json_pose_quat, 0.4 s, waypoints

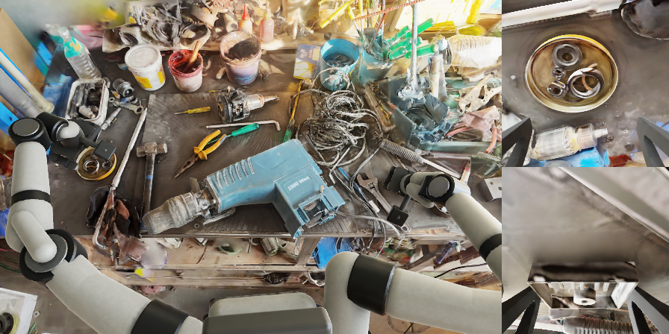R 342 -439 10, 37 -23 -90, 53 85 0, 71. L 488 449 91, 7 16 -99, -90 43 1, 89. Camera -14 14 906, 45 -2 -89, -9 -100 -2
{"right": {"position": [0.342, -0.439, 0.010], "rotation": [0.215, 0.267, 0.937, -0.062], "gripper": 0.071}, "left": {"position": [0.488, 0.449, 0.091], "rotation": [0.071, -0.532, 0.842, 0.049], "gripper": 0.089}}

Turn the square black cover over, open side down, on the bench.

{"right": {"position": [0.343, -0.437, 0.023], "rotation": [0.197, 0.282, 0.937, -0.057], "gripper": 0.030}, "left": {"gripper": 0.090}}
